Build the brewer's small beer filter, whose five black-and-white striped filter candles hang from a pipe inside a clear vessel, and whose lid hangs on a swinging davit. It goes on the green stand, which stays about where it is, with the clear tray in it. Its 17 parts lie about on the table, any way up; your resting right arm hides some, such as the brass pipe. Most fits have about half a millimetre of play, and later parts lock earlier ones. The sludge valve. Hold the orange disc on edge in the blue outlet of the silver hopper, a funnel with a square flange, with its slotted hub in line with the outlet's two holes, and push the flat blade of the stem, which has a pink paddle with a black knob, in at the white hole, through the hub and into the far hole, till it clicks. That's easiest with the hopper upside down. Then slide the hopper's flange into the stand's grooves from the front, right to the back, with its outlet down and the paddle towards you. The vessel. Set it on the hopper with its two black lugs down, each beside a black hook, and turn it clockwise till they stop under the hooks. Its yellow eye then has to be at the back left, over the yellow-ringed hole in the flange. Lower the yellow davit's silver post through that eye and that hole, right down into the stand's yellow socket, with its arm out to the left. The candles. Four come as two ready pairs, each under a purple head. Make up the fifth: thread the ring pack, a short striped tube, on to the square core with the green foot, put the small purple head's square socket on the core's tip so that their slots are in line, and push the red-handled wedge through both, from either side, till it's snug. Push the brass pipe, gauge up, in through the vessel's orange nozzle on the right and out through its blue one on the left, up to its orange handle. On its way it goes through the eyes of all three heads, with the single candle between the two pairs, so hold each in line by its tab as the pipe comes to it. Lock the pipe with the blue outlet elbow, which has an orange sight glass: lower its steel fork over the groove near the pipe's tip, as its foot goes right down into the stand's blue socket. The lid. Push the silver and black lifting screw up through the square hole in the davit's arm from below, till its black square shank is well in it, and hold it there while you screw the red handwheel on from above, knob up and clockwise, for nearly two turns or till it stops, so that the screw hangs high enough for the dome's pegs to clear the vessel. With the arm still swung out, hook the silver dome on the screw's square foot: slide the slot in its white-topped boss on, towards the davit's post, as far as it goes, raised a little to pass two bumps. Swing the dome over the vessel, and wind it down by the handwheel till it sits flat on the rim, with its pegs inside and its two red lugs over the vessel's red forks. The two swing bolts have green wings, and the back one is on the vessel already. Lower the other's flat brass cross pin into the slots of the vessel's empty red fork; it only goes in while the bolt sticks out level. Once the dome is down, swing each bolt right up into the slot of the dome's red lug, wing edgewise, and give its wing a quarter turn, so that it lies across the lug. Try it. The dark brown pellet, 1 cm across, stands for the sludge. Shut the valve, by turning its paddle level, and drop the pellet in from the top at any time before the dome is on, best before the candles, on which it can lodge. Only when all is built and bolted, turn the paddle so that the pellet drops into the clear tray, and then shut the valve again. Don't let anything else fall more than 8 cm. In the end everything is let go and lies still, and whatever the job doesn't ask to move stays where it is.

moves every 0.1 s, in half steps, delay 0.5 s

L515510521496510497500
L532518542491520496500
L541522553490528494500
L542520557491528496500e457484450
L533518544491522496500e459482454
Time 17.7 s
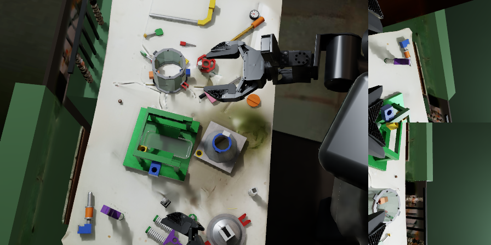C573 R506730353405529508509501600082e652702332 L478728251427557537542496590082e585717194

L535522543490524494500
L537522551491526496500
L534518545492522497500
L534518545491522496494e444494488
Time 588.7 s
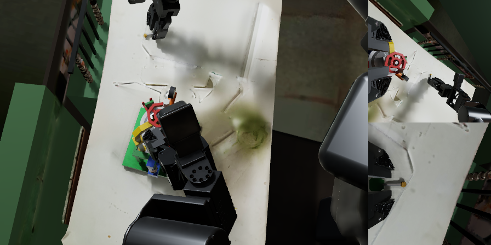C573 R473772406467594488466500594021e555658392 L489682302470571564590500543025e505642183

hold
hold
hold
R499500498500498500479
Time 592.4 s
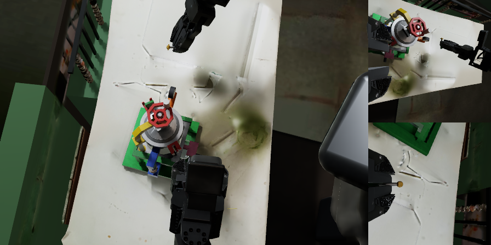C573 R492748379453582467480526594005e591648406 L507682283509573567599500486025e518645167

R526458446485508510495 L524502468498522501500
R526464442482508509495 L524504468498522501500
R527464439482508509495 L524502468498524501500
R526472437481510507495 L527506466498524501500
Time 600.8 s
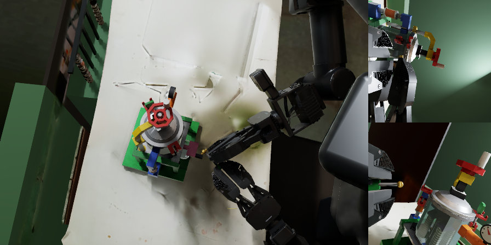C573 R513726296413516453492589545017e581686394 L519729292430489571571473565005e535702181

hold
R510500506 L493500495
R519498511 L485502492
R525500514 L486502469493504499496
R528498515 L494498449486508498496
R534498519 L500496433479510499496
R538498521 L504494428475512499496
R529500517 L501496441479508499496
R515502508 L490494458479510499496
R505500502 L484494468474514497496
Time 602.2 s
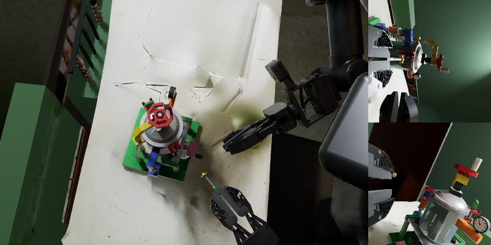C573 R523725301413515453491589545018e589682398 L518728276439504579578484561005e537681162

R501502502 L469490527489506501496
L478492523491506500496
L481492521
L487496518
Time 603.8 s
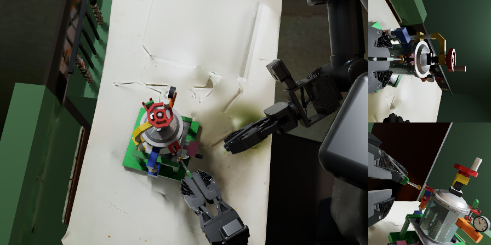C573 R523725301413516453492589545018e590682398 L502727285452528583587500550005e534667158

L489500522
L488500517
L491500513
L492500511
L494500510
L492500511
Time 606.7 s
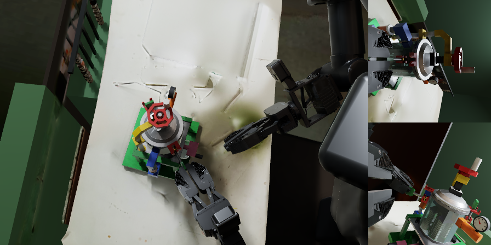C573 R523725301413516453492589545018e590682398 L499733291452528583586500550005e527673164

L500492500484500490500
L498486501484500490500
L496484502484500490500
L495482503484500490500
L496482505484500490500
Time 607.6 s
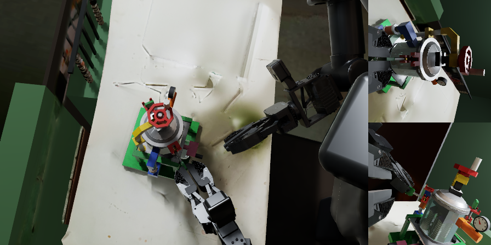C573 R523725301413516453492589545018e590682398 L499732291456547577586498551005e525667164

L496482509485500492500
L493484508485502492500
L493484508484502490500
L493484508484500490500
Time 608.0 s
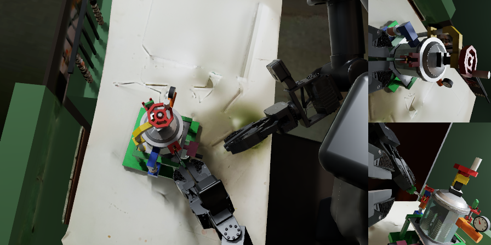C573 R523725301413516453492589545018e590682398 L499731292460558571586498551005e521664166

L494484510483500493500
L494486510483500493500
L494486510485502492500
L493486508484502490500
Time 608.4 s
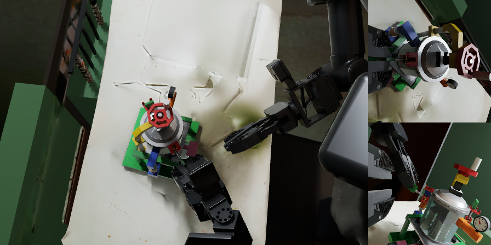C573 R523725301413516453492589545018e590682398 L498729292465569563586498551005e514660171

L491486509484500490500
L491488509487500493500
L493490508488500495500
L495492507491500496500
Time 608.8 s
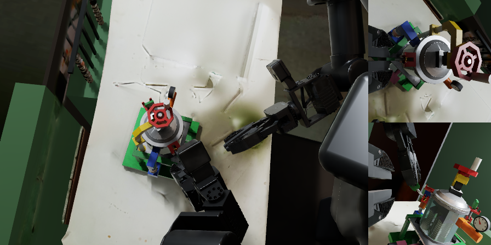C573 R523725301413516453492589545018e590682398 L498727293471581551586498551005e507654181

L495492507495500498500
L496494505495500498500
L497496504494500496500
L495492507
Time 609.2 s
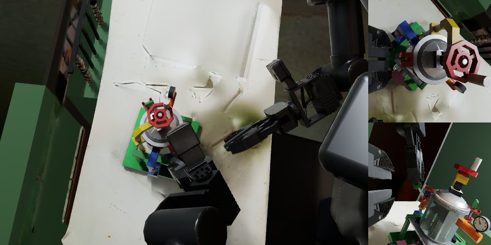C573 R523725301413516453492589545018e590682398 L497726294477587543586498551005e502649188

L492490511
L490488516504500503500
L488486520506500504500
L488488520506500504500
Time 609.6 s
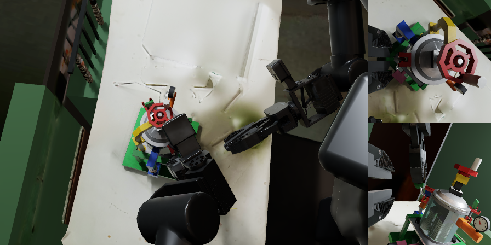C573 R523725301413516453492589545018e590682398 L497725295479590538586498551005e500647193

L488492520506500504500
L488494520506500504500
L488494520506500504500
L489496519
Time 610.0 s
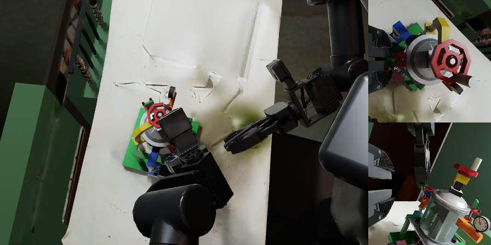C573 R523725301413516453492589545018e590682398 L495724297480591537586498551005e499646195

L490498516504498503500
L492498515
L493498513504500503500
L493498513
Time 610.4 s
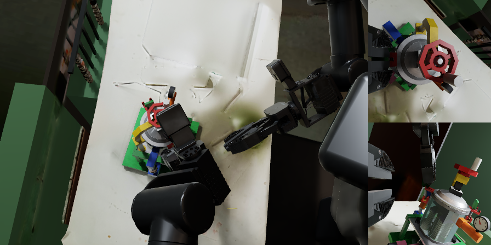C573 R523725301413516453492589545018e590682398 L493722301477588541586498551005e499646196

L493500513505500502500
L494500510
L497498504
hold
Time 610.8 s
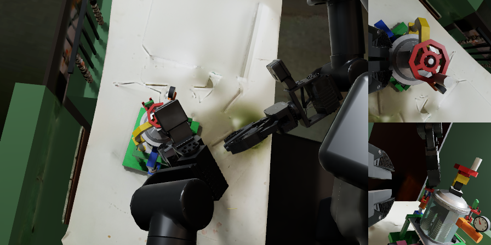C573 R523725301413516453492589545018e590682398 L491722304476587543586499551005e498647198

hold
hold
L500498500500500500514
L500500500500500500506
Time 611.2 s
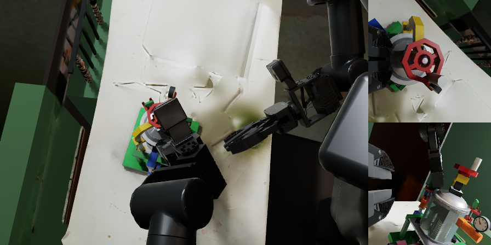C573 R523725301413516453492589545018e590682398 L490722306475586545586498551005e498647198

hold
hold
hold
hold
hold
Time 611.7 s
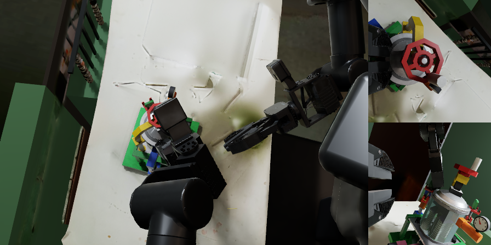C573 R523725301413516453492589545018e590682398 L490722306475586545586498551010e498647198

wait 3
L502498495
L504496491
L505496488501500502500
L508496489
L508496489502500504500
L506496490
L504498494
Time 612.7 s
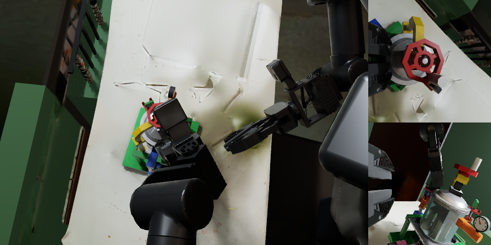C573 R523725301413516453492589545018e590682398 L490722306475586545586498551012e498647198

hold
hold
hold
L500500500500500500495
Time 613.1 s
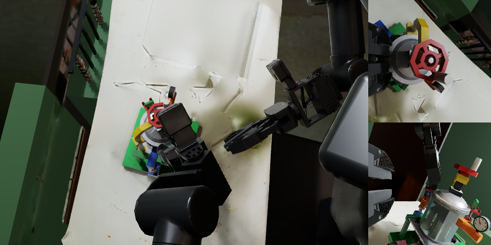C573 R523725301413516453492589545018e590682398 L491721304474585546586499551012e499648195

L500500500500500500495
L500500500500500500495
L500500500500500500495
L500500500500500500495
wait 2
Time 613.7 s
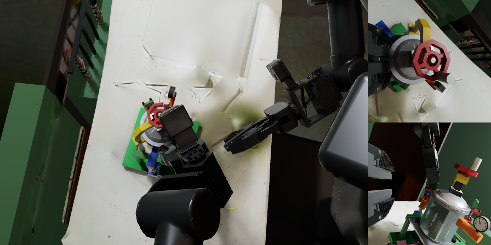C573 R523725301413516453492589545018e590682398 L492721303473585546586499551008e499648194

L500500500500500500508
hold
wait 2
L500500500501512502500
L500500500504522503500
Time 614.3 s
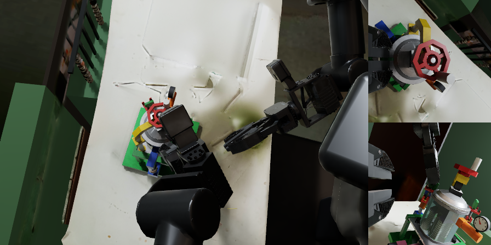C573 R523725301413516453492589545018e590682398 L492721303473585546586499551005e499648194

L499500498506526504500
L499500498506528504500
L499500498505528504500
L499500498505528504500
L498500496505528502500
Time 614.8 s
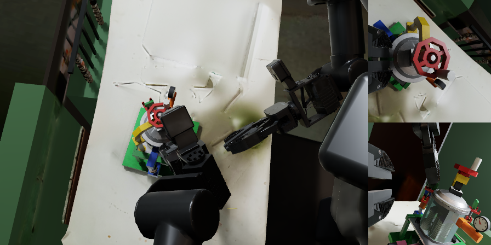C573 R523725301413516453492589545018e590682398 L492721303476584548589500546005e500647194

L496500497505528502500
L497500499506528504500
L497500499506528504500
L497502499505528504500
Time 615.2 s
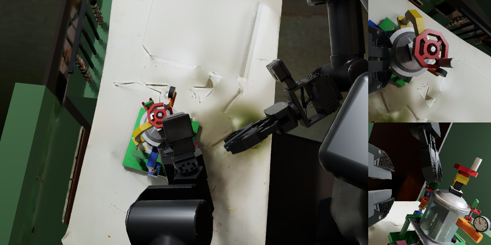C573 R523725301413516453492589545018e590682398 L492721304483582555596501528005e501647190

L495502498505528504500
L495502498505528502500
L495502498505528502500
L495502498506528504500
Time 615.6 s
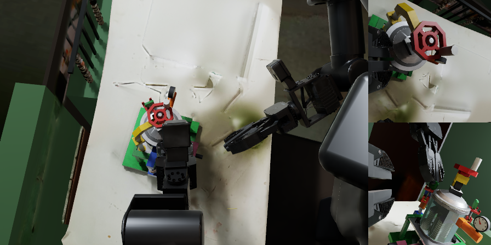C573 R523725301413516453492589545018e590682398 L493721303496578562600502504005e503648187

L495502498506526504500
L495502498504526503500
L496502500504528503500
L496502502504530503500
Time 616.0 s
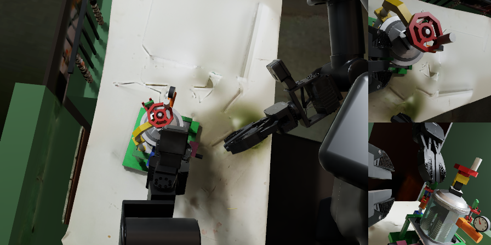C573 R523725301413516453492589545018e590682398 L493721303508576564599503484005e504648185

L496502502505528502500
L496502502505528502500
L496502502504528503500
L495502503504530503500
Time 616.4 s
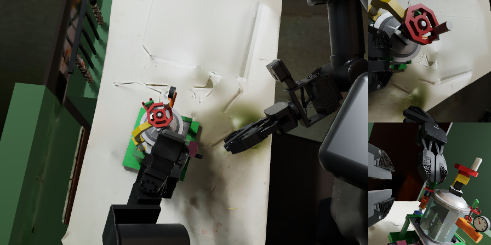C573 R523725301413516453492589545018e590682398 L493721303522574564592507461005e504649185

L496502505504530503500
L496502505504528503500
L497502504504528503500
L497502504503528501500
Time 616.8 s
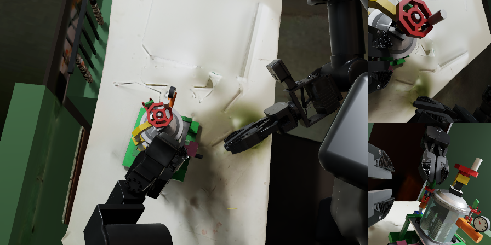C573 R523725301413516453492589545018e590682398 L493721303535572560581509442005e502651188

L496500505503528501500
L496500505504528503500
L496500505504526503500
L496500506503512501500
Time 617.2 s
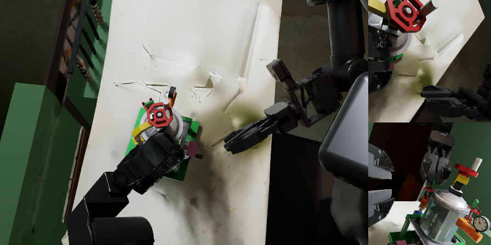C573 R523725301413516453492589545018e590682398 L493721303545571554568511428005e500652193

L496500506
L497500504500500500508
L497500504
hold
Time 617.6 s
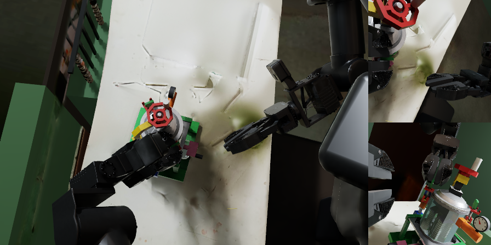C573 R523725301413516453492589545018e590682398 L493721302556571543548514414005e497655202

hold
L499500503500500500514
L499500503500500500505
hold
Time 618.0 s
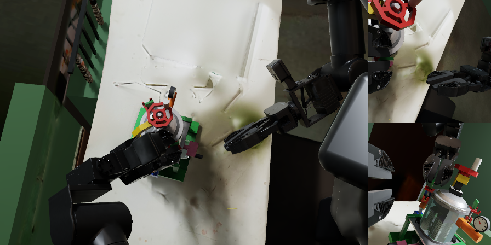C573 R523725301413516453492589545018e590682398 L493721303558570541545514412006e497656204

hold
hold
hold
hold
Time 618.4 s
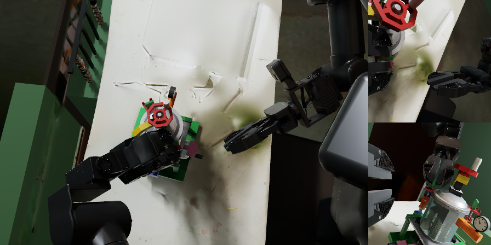C573 R523725301413516453492589545018e590682398 L493721303558570541545514412009e496656205

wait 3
R495522503512504496500 L496496497
R491546505521508492500 L494492496
R488560504527512491500 L491490496
R487568505530514489500 L488488495
R489542501517508494500 L491492496
R489540501520508494505 L485480483
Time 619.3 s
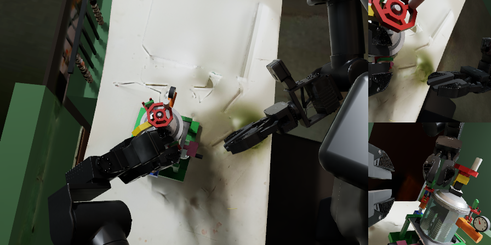C573 R523726302413517454493588547018e589683398 L493721303558570541545514412012e496656205

R487560505529512490505 L477466472
R489538501517506494500 L478474480
R492528502513506495500 L477472480
R491536505519508493500 L475466472
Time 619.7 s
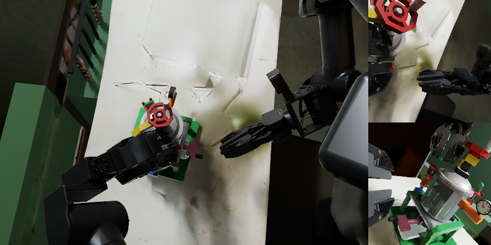C573 R521738303411531466503578562018e587689393 L491719302558570541545514412012e496656205

R490534498518506495500 L469464473
R491526500514506497500 L476472479
R494524501510504497500 L478476484
R494518501508504498500 L480480488
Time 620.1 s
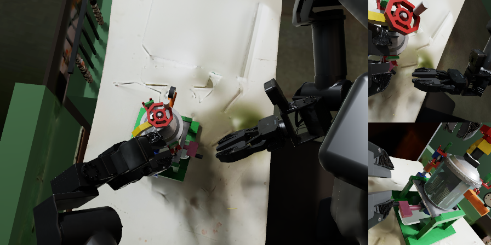C573 R519747304411540477512568573022e585694389 L488715298558570541545514412012e497654203

R496518502507504496500 L484484490
R496512497505502497500 L489486492
R496512500506502499500 L489488492
R496510500506502499500 L489488492
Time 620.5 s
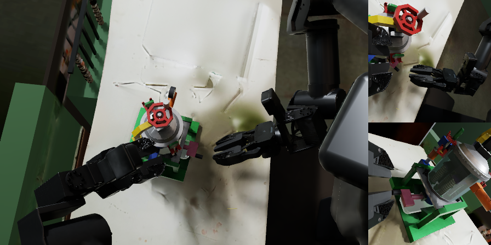C573 R518753304412546486518558579022e583698386 L484709294558570541545514412012e497652201

R497510499 L489490492
R497508499504502498500 L489488492
R497506499 L490492494
Re511506499 L494496496
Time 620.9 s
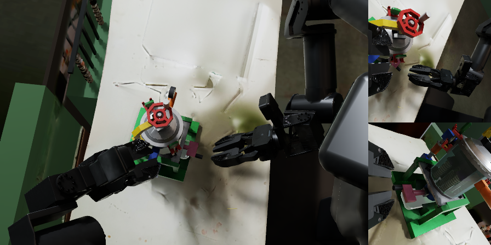C573 R517756305413548490521554581022e582699384 L482706292558570541545514412012e497651201

Re513504500
hold
hold
hold
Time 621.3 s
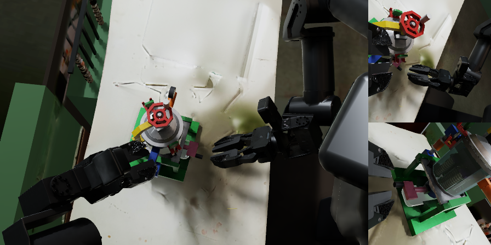C573 R517758305414550493523551583022e581701383 L480704291558570541545514412012e497650201

R486508498
R474516497
R468512498
R470508499
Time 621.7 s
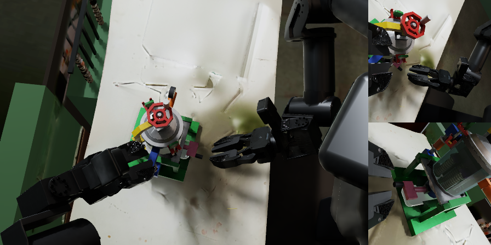C573 R517759305414550494523550583022e582701383 L480704291558570541545514412012e497650201

R482504500
R485502501
R484504499
R480504501
R482504500
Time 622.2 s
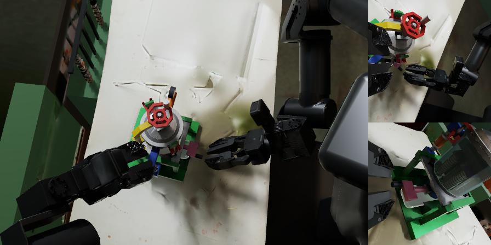C573 R513762304414551493523551583022e581702381 L479704291558570541545514412012e497650201

R482504500
R484504499
R489500501
R494498501
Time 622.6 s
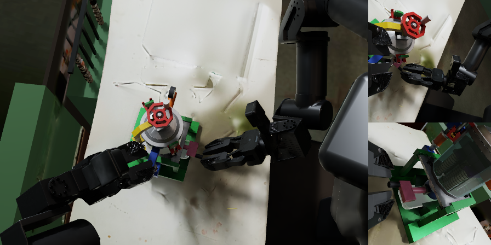C573 R510763304414550493523551583022e579702381 L479704291558570541545514412012e497650201

R494498501
R494498501
R494496501
R496496500
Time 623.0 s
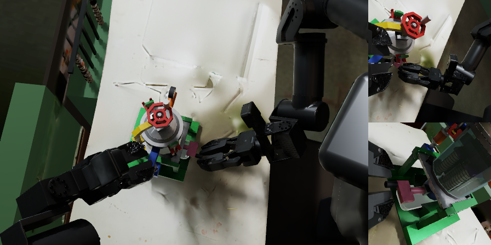C573 R508764304414550493523551583022e578702380 L479704291558570541545514412012e497650201

R496498500
R496498500
R496498500
R496498500
R496498500
R496498502
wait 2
R500500500500500500495
R500500500500500500495
R500500500500500500494
R500500500500500500494
R500500500500500500494
R500500500500500500494
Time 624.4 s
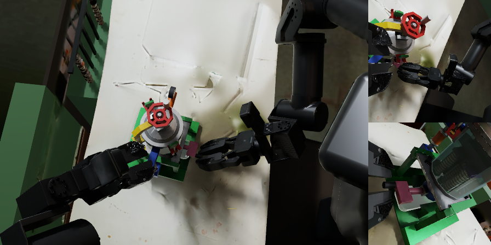C573 R508764304414550493523551583022e578702380 L479704291558570541545514412012e497650201

R500500500500500500495
R500500500500500500495
R500500500500500500495
R500500500500500500495
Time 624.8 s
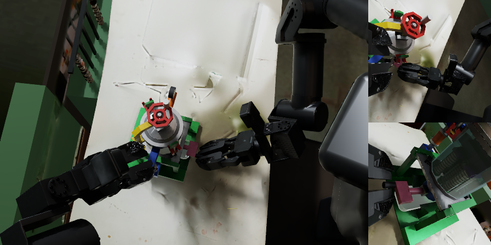C573 R507764304414550493523551583015e578702380 L479704291558570541545514412012e497650201

R500500500500500500495
R500500500500500500507
hold
hold
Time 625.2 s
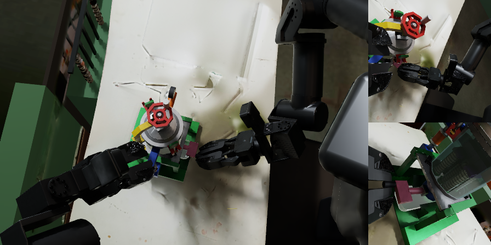C573 R507764304414550493523551583011e578702380 L479704291558570541545514412012e497650201

hold
R500504500
R499508503
R500512504
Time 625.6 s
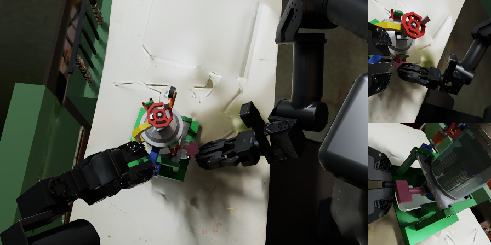C573 R507764304414550493523551583011e578702380 L479704291558570541545514412012e497650201

R503514505
R504514507
R503512510
R504510512
R505510515
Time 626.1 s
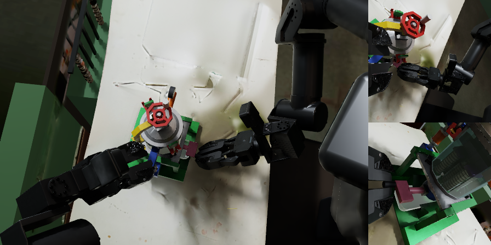C573 R507765304414550493523551583011e578703380 L479704291558570541545514412012e497650201

R506510517
R506508517
R504504512
R503502505
